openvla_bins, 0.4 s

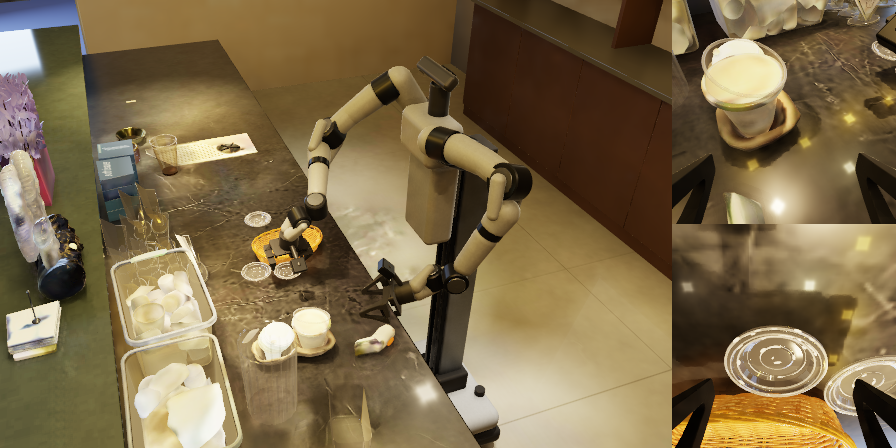R -148 121 1958, -9 69 72, -92 21 -32, 89. L 76 206 1688, -92 27 28, 9 -55 83, 89. Camera 1261, 0 -83 -56

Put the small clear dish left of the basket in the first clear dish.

128 131 128 128 128 128 255 128 129 127 131 124 129 252
